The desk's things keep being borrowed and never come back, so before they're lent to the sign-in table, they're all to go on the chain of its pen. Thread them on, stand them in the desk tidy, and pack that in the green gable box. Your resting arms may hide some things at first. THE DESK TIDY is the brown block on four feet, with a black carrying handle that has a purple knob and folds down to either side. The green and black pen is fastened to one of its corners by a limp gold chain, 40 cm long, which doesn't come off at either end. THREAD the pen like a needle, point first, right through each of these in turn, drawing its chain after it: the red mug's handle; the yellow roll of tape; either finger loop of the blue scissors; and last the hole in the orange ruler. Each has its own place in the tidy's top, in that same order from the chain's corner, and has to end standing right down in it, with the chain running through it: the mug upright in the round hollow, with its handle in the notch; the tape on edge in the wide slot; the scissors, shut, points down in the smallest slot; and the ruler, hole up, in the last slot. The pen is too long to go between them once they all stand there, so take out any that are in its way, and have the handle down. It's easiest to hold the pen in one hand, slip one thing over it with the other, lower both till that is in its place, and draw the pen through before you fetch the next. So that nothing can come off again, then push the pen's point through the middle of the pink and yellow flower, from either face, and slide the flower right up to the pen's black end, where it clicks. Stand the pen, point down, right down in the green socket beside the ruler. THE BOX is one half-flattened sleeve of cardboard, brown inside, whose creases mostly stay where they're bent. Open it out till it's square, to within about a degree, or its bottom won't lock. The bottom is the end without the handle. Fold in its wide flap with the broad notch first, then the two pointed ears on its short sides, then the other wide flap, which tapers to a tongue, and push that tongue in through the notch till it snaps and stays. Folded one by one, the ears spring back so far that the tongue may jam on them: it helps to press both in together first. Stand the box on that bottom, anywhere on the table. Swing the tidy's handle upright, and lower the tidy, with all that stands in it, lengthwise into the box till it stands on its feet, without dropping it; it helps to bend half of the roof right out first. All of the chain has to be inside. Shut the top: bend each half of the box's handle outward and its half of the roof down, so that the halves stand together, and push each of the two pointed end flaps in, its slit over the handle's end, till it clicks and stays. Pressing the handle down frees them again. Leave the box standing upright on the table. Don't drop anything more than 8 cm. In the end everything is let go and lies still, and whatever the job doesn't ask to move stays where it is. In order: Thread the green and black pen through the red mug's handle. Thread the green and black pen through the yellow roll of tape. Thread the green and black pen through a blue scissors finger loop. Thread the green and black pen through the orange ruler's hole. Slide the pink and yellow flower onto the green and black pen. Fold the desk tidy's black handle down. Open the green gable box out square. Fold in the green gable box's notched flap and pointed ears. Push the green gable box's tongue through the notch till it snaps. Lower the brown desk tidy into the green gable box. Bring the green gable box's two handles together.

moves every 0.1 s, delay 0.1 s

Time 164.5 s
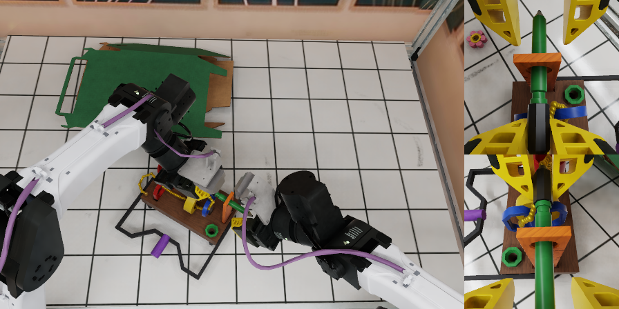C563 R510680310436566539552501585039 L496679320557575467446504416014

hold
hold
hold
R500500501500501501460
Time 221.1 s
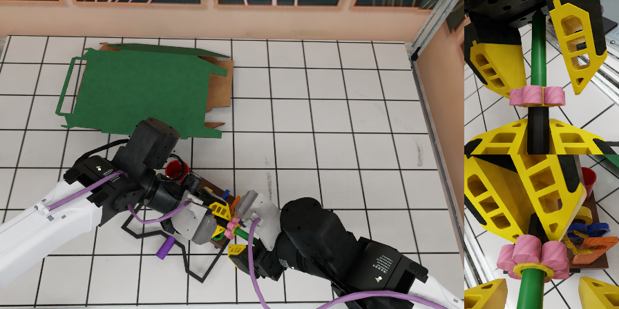C563 R508665295434566537554507584049 L504663299584548475454539420013

R506471499502503506500 L500504503503498502490
R518468499500500506500 L500504503503499502490
R528466498499498507500 L499505503502498503490
R537470501497495508500 L496507504501497504490
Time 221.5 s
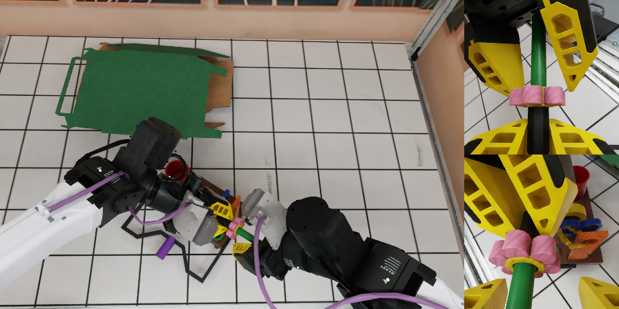C563 R511663296435566538557509582049 L505662299585546475454542422013

R539477499496491507500 L495509503500497505490
R538483500497492504500 L493511499498498506490
R541485502499492503500 L491504494500501509490
R544486504500492502500 L490497490502504512490
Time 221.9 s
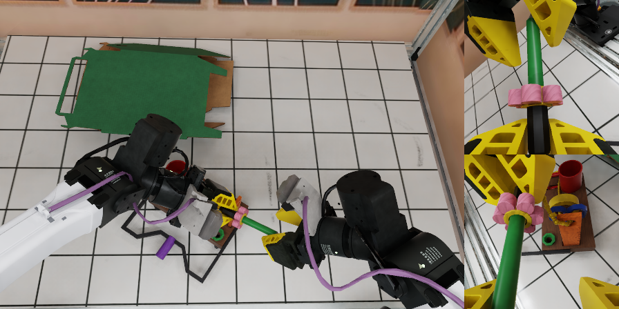C563 R522660297428564528551522583050 L507661304586547483458547422013

R540488505501493501500 L490493487502506513490
R536487502501490503500 L490496486504507516490
R528488491498483506500 L491499494509505517490
R524485489498483508500 L492502501511503517490
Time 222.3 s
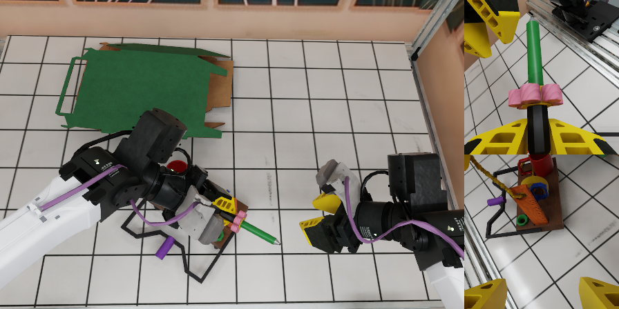C563 R539662303431568527555525580049 L505657301581556480450546426013

R510482487501485508500 L493507504513503519490
R495480483503487509500 L493510507515503521490
R489479484504490508500 L493513509517503524490
R489479489504494508500 L491516510518503526490
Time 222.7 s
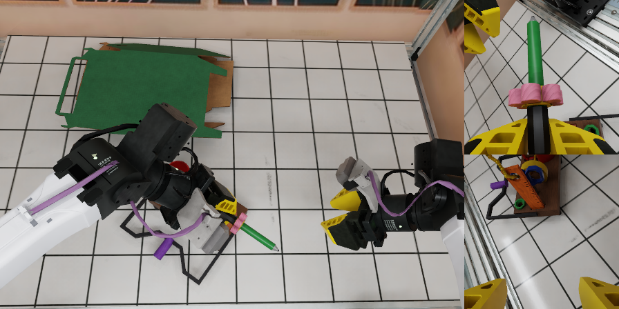C563 R546662302429568518548528583049 L505652300573567486442550436013

R490480493504496508500 L489519511518502527490
R491481494503497507500 L488520513519502527490
R492483495503498506500 L488520514520502527490
R494487496502499505500 L488520515520502527490
